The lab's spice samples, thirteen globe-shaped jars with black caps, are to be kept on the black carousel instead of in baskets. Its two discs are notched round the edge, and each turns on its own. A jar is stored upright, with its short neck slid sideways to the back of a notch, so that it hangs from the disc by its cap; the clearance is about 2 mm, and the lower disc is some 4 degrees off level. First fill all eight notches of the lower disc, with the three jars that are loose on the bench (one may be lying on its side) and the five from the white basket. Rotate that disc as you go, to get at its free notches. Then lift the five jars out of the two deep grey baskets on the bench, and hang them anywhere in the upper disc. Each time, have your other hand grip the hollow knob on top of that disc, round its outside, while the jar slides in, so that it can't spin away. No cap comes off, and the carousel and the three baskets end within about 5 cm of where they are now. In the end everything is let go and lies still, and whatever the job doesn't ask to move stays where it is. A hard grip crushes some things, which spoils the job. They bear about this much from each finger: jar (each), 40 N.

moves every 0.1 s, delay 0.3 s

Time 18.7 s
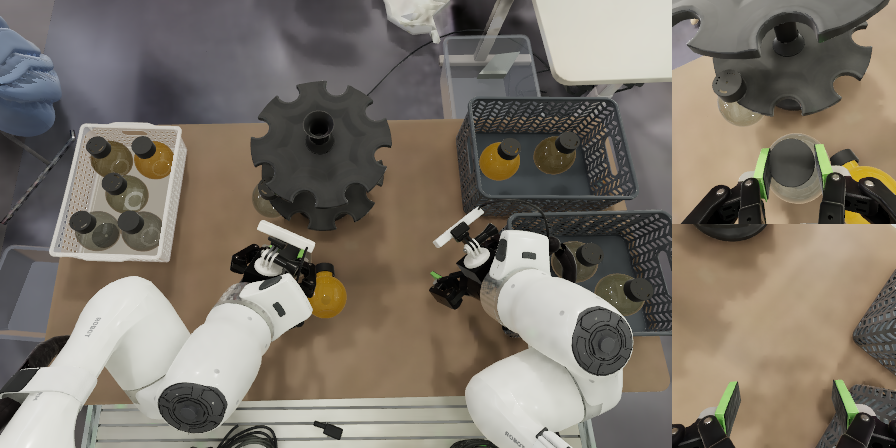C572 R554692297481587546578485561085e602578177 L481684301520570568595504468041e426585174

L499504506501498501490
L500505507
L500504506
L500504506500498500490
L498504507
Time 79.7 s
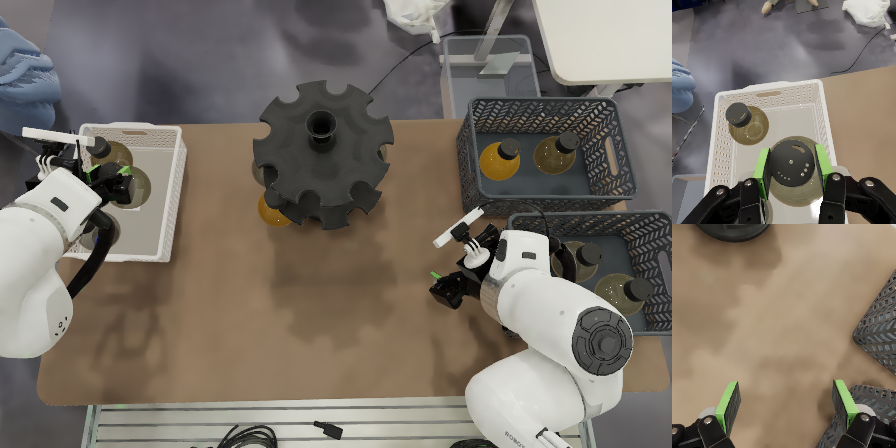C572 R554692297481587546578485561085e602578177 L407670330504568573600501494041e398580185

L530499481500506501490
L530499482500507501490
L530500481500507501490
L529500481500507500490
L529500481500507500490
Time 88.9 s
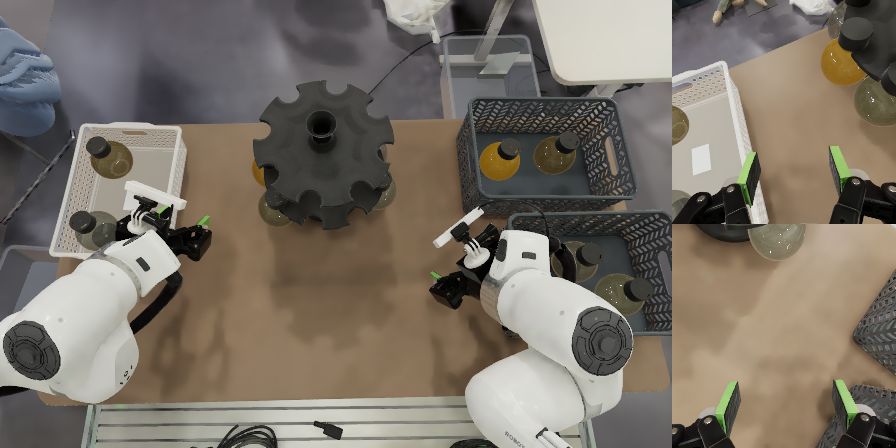C572 R554692297481587546578485561085e602578177 L433683315518569570596503472065e400580185

L465501495499493500500
L465502495499492500500
L464503496499492500500
L466502496499493500500
L465501496499493500500
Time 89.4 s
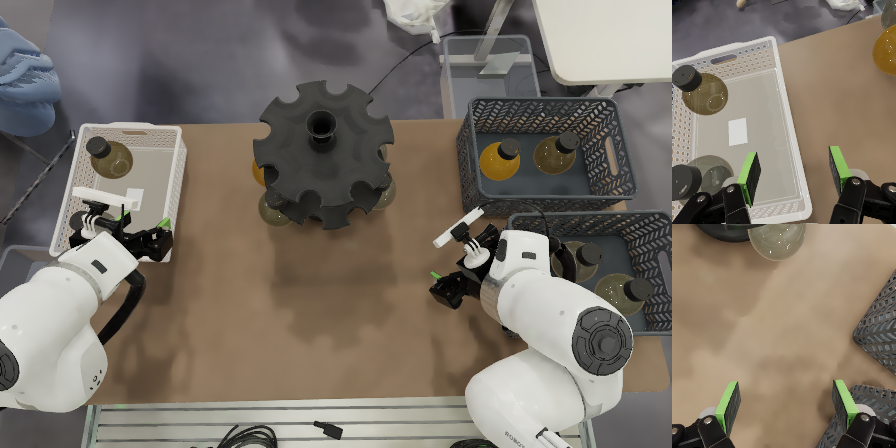C572 R554692297481587546578485561085e602578177 L415683313510570571599501485065e398580180

L464502495499492500500
L467502495499492500500
L481502496499496500500
L485501497499497500500
L483501497499496499500
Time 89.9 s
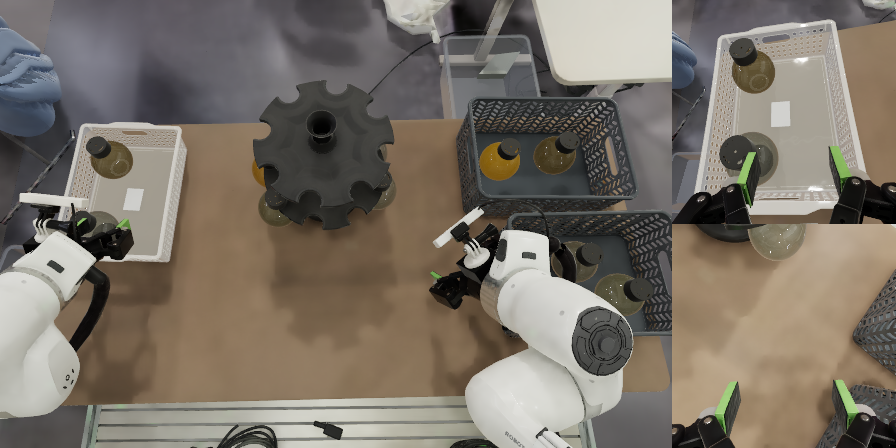C572 R554692297481587546578485561085e602578177 L397684312500570571600500500065e397580178

L480501497499495500500
L486500497500497500500
L493500498
L493501498500499500500
L493501498499498500500
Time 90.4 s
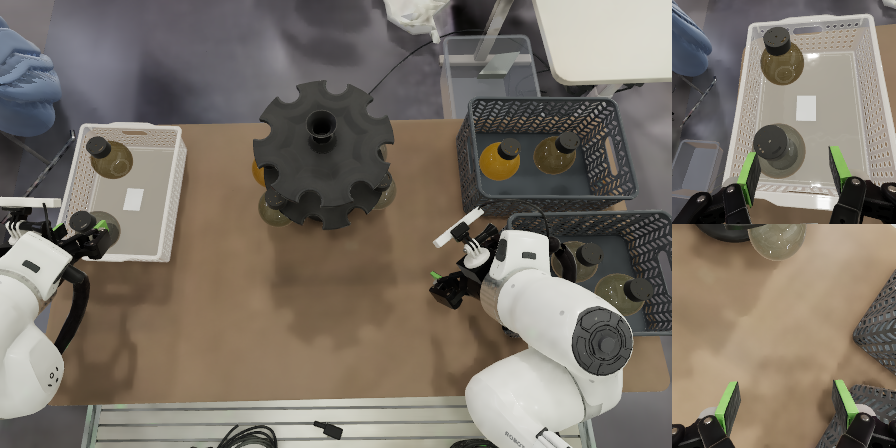C572 R554692297481587546578485561085e602578177 L388684311495571570600500507065e397580177

L492501498
L493501499
L493500499500499500500
L492500499500498500500
L495500499
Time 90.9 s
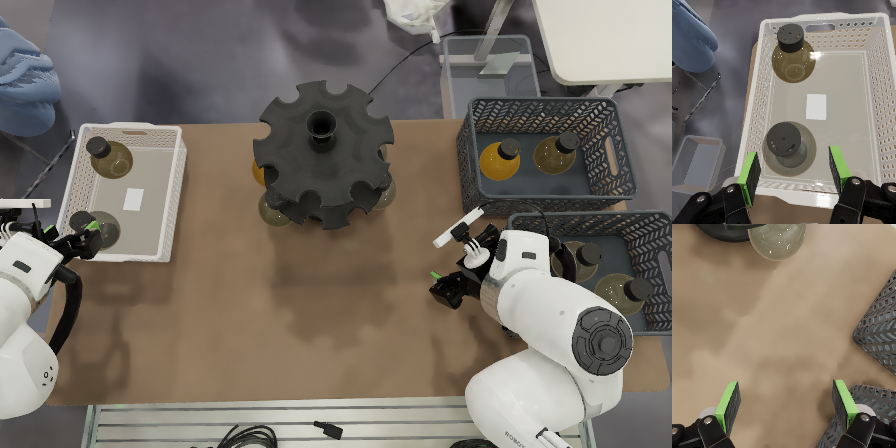C572 R554692297481587546578485561085e602578177 L384685310493571570599499510065e397580177

L498501499
hold
hold
hold
L499507504
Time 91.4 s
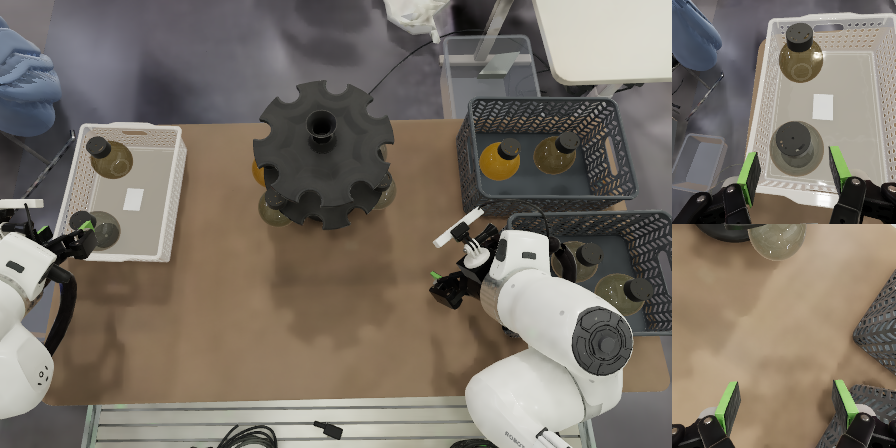C572 R554692297481587546578485561085e602578177 L382684310492571570599499512065e397580178

L498513509
L498517515
L499517517
L499512513
L499508509
L499504505
L500505505
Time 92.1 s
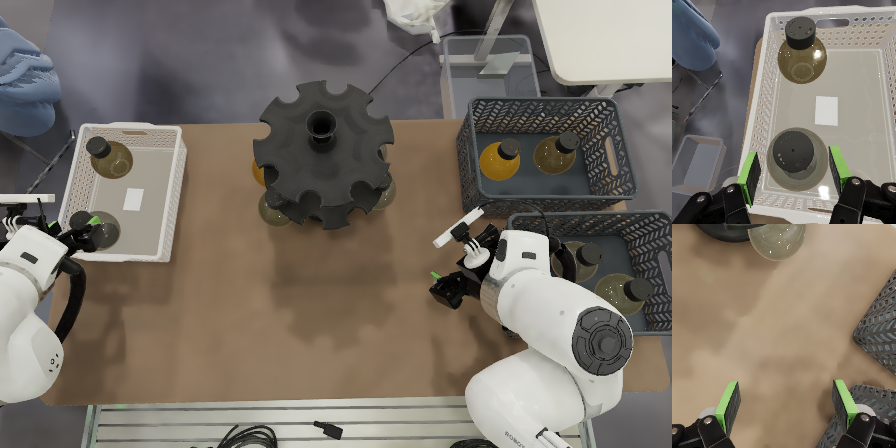C572 R554692297481587546578485561085e602578177 L381691315492571570599500512065e395581188

L500504503499500500467
L500502502499500500467
L500499501500500500471
L500499500500500500480
L500500500500500500489
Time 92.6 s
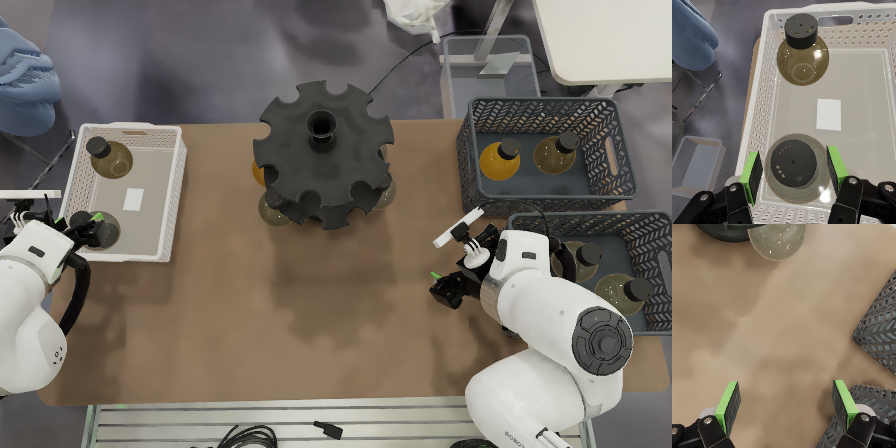C572 R554692297481587546578485561085e602578177 L381694317492572569599500512057e395582193

L500500499500500500491
L500489500500500500491
L500478499500500500491
L504460498
L508451497499502500490
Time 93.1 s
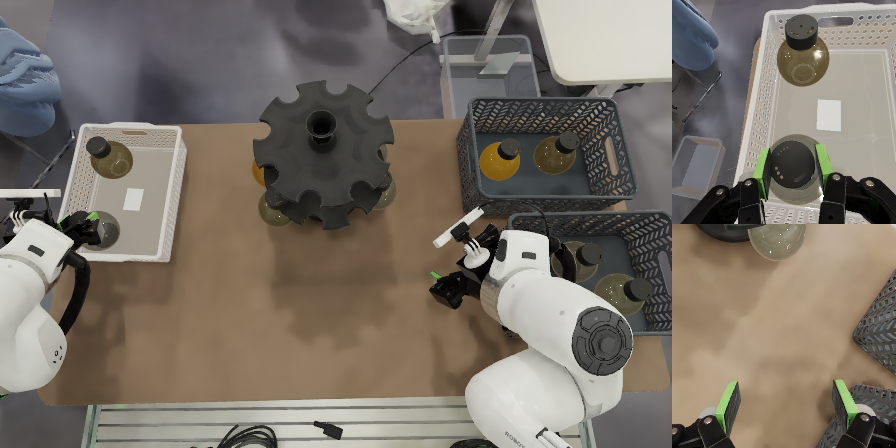C572 R554692297481587546578485561085e602578177 L381693317492571569599500512041e395582191

L518458495499504501490
L523470493499505501490
L529485493500506501490
L532489492500507500490
L533495491500507500490
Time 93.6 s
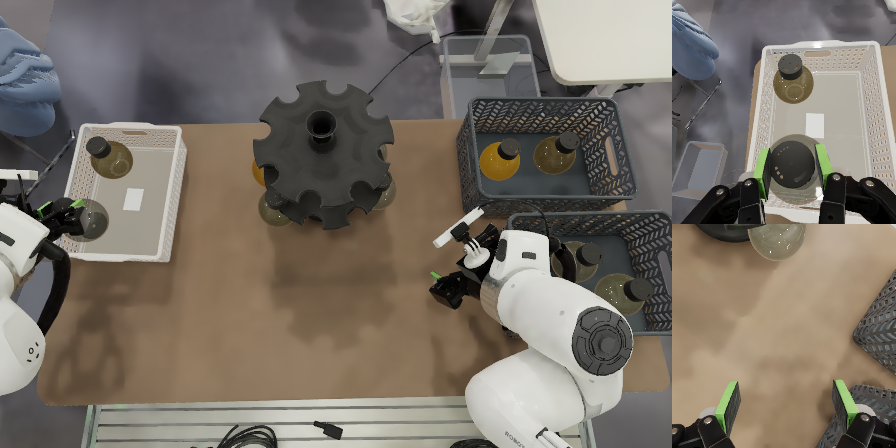C572 R554692297481587546578485561085e602578177 L386674316494572570600500508041e399580174

L532499491500507500490
L533500491500508501490
L533500492500508501490
L533499491500507500490
L533500491500508500490
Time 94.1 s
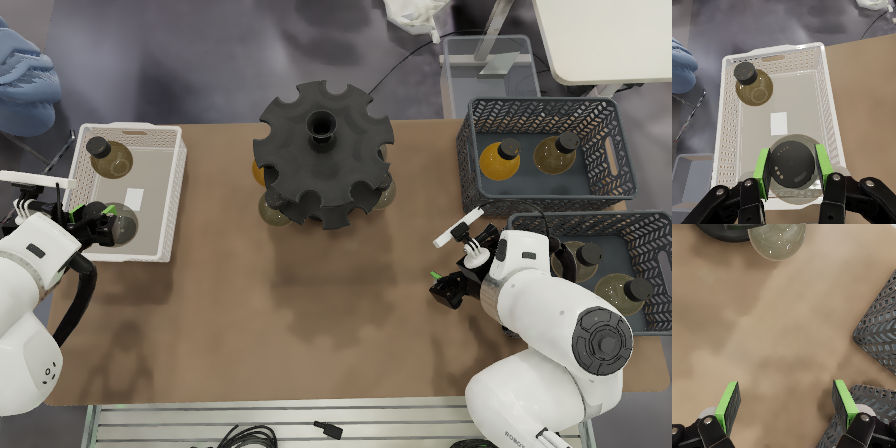C572 R554692297481587546578485561085e602578177 L403670312503572570600501495041e400580167

L534499491500508500490
L533499492500508500490
L533499492500508501490
L533499492500508501490
L533500492500507500490
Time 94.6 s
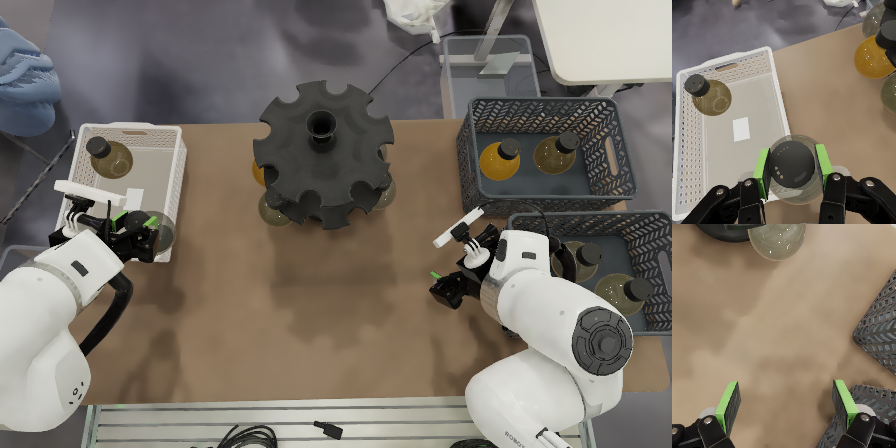C572 R554692297481587546578485561085e602578177 L421670308513572568598502480041e398581164

L533500492500507500490
L534500492501508500490
L534500493501508501490
L534502495500508500490
L533504497500507500490
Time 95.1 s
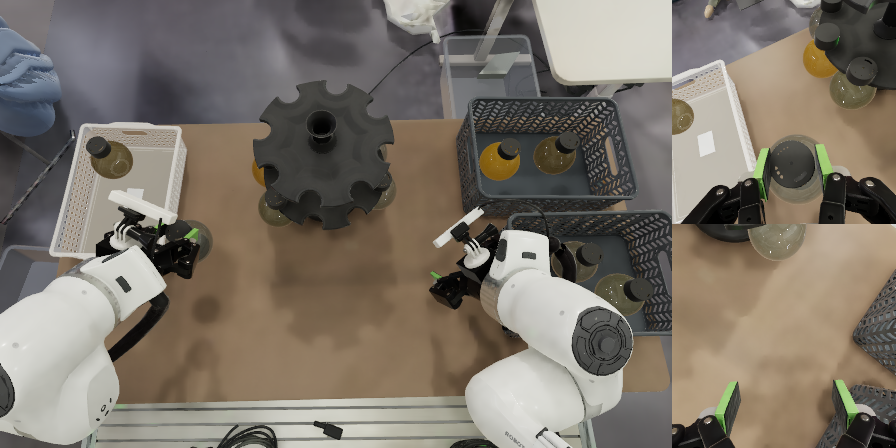C572 R554692297481587546578485561085e602578177 L439670304522572566594503466041e397581165

L534507499500507500490
L533509500501507501490
L534511501501506501490
L533513502500506500490
L532515503500505500490
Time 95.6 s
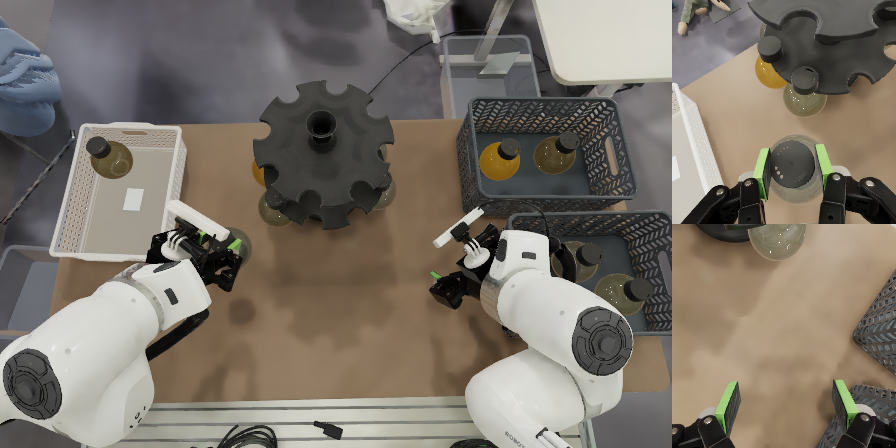C572 R554692297481587546578485561085e602578177 L457673301530572563588504453041e397580171

L530515505501505500490
L530516506501505500490
L529516505500505500490
L518509504
L514507504501502500490
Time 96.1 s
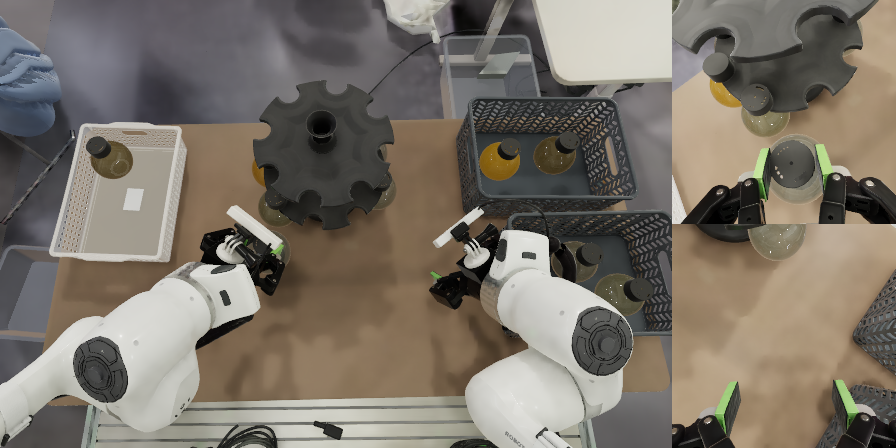C572 R554692297481587546578485561085e602578177 L473680302536572560583505444041e403580182

L514507502501502500490
L518510503
L513507504500502500490
L506502503
L505502502
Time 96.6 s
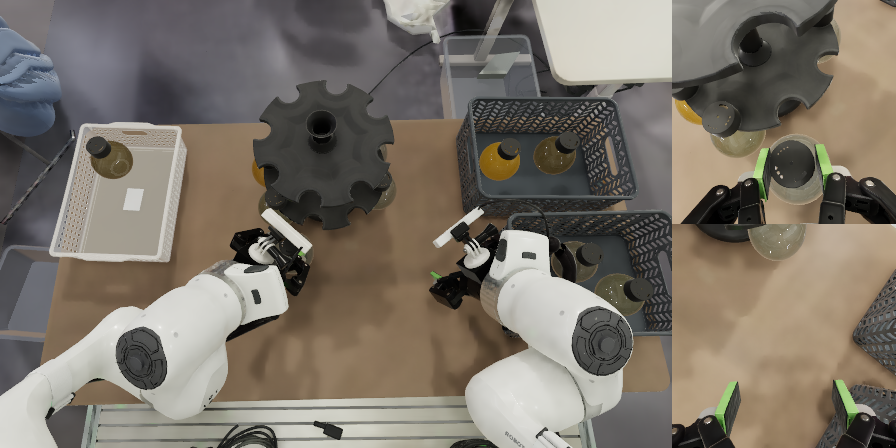C572 R554692297481587546578485561085e602578177 L483686303539572558579505440041e408582191

L506503502
L508504501500501500490
L508503502
L506503503
L507503503501501500490
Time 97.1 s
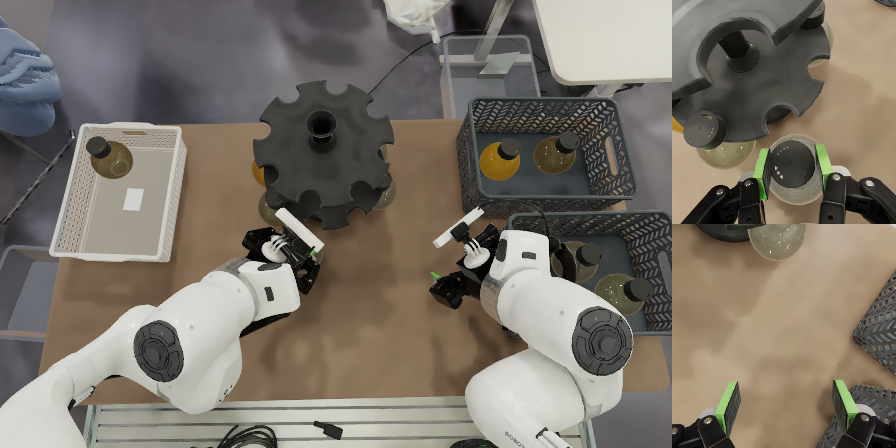C572 R554692297481587546578485561085e602578177 L487688304540572557578505438041e411583195

L505502501
hold
hold
hold
hold
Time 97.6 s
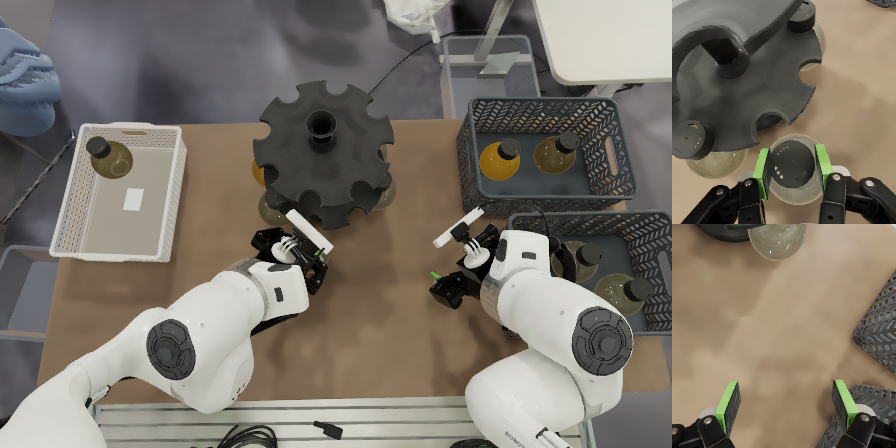C572 R554692297481587546578485561085e602578177 L490690304541572557577506437041e413584197

hold
hold
L501500506
L502500512500499500490
L503501516
L505502515500499500490
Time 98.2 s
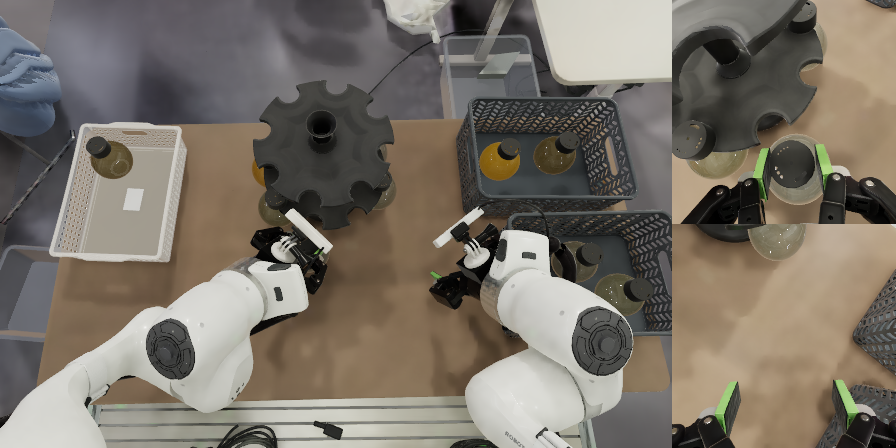C572 R554692297481587546578485561085e602578177 L490689305541572557577506437041e413584197

L504501513
L502501513500499501490
L503500511
L503500510500499500490
L502500508
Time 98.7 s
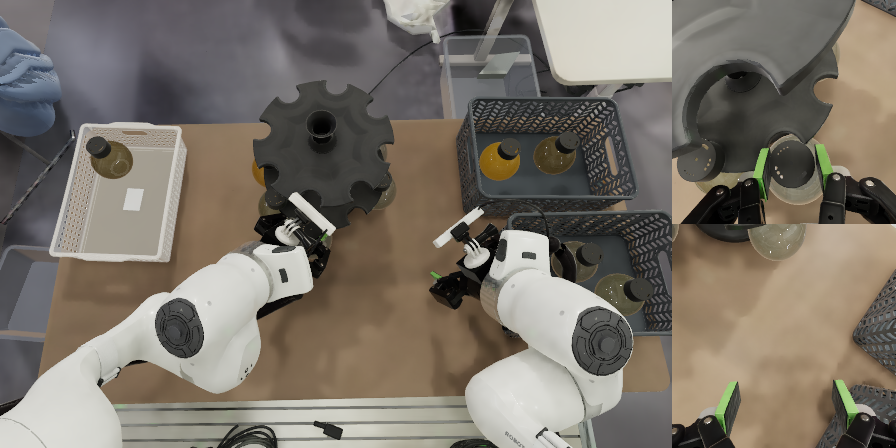C572 R554692297481587546578485561085e602578177 L491690312540571558579506438041e415586201

L500500508
L498500504500499500490
L493500504
L488499504500498500490
L485498504500498500490
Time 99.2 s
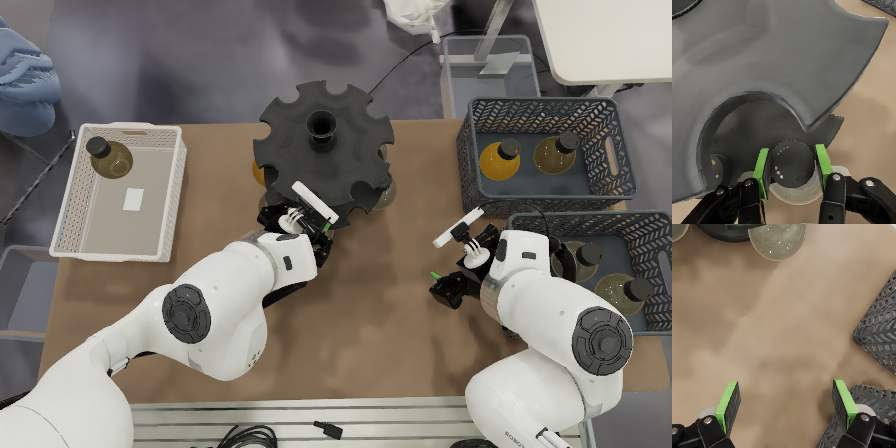C572 R554692297481587546578485561085e602578177 L492690316539571558579506439041e417587203

L484498505500497500490
L484498506500497500490
L484499509500497500490
L483499511500496500490
L485499512501497500490
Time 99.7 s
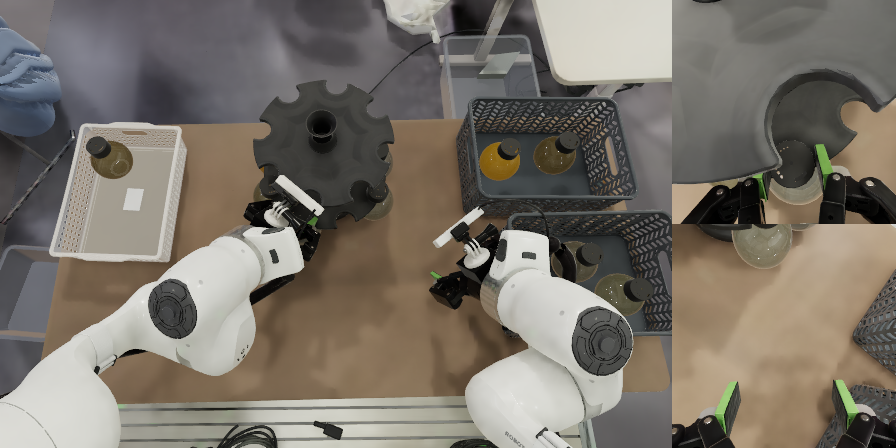C572 R554692297481587546578485561085e602578177 L485689318537571560582506443041e415586203

L490499510500498500490
L494499508
L495499508500498500490
L496500506
L497500506
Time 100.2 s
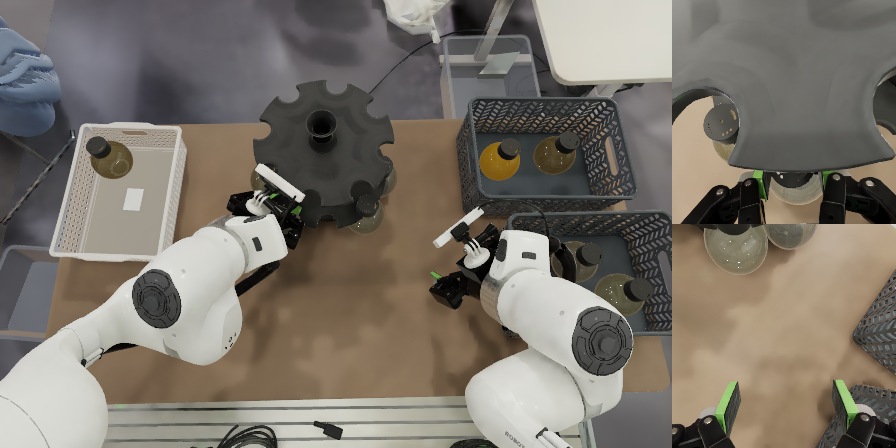C572 R554692297481587546578485561085e602578177 L478689323534571562585506447041e414586204

L496500507500499500490
L496499507
L499500506
L498500506500499500490
L499500504
